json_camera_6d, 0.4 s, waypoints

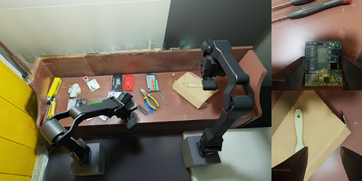R 378 -44 836, 19 55 81, -13 83 -54, 41. L -33 147 895, 37 32 87, 50 72 -48, 42. Camera 854, -2 -52 -85
{"right": {"position": [0.378, -0.044, 0.836], "rotation": [0.973, 0.007, -0.231, -0.133, 0.833, -0.537], "gripper": 0.041}, "left": {"position": [-0.033, 0.147, 0.895], "rotation": [0.781, -0.615, -0.104, 0.504, 0.720, -0.477], "gripper": 0.042}}

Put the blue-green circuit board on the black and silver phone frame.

{"right": {"position": [0.378, -0.044, 0.836], "rotation": [0.973, 0.007, -0.231, -0.133, 0.833, -0.537], "gripper": 0.040}, "left": {"position": [-0.035, 0.141, 0.886], "rotation": [0.781, -0.615, -0.105, 0.504, 0.721, -0.477], "gripper": 0.000}}
